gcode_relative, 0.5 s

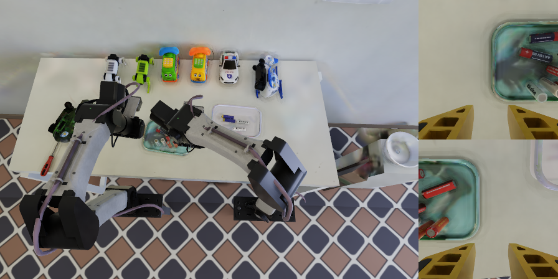R 216 21 107, 22 -6 -97, -10 -99 3, 26. L 242 221 113, 24 -3 -97, -12 -99 1, 26. Camera -37 -38 855, 32 1 -95, 3 -100 0

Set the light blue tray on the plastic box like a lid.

T1 G91 G1 X-0.8 Y7.7 Z-9.6 A0.2 B0.1 C0.2 S25.3
T2 G91 G1 X-1.0 Y-1.1 Z-10.0 A0.0 B0.0 C0.0 S25.4
